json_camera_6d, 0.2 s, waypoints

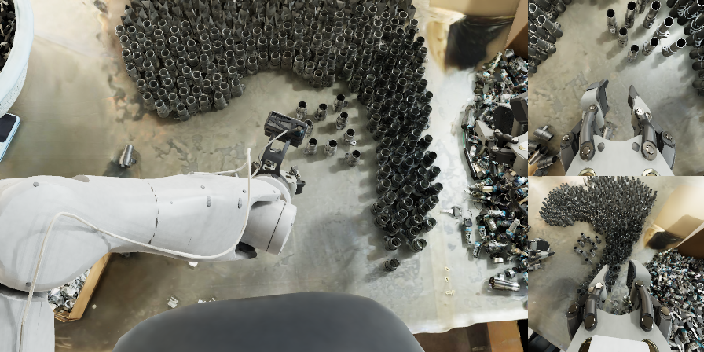R 363 -88 754, -40 -58 71, 89 -43 14, 31. L 38 -17 896, 19 -33 93, 93 35 -7, 31. Camera 935, 0 -31 -95
{"right": {"position": [0.363, -0.088, 0.754], "rotation": [-0.223, -0.688, -0.690, 0.891, -0.431, 0.142], "gripper": 0.031}, "left": {"position": [0.038, -0.017, 0.896], "rotation": [0.301, -0.878, -0.373, 0.934, 0.350, -0.073], "gripper": 0.031}}

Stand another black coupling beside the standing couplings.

{"right": {"position": [0.363, -0.088, 0.754], "rotation": [-0.223, -0.689, -0.690, 0.891, -0.431, 0.142], "gripper": 0.031}, "left": {"position": [0.010, -0.001, 0.889], "rotation": [0.335, -0.917, -0.217, 0.931, 0.357, -0.074], "gripper": 0.031}}
